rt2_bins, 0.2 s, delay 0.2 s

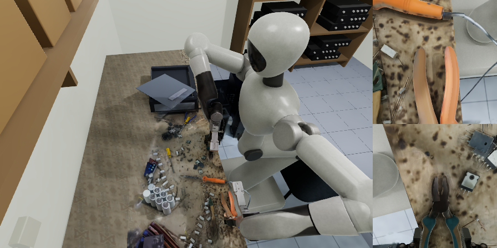R 217 -23 68, 1 6 -100, 97 -26 0, 48. L 215 381 30, -1 -33 -94, -100 3 -1, 31. Camera 468 596 990, -11 -65 -75, -99 16 0

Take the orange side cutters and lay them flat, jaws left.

0 128 128 128 128 128 128 82 128 128 124 128 128 128 255
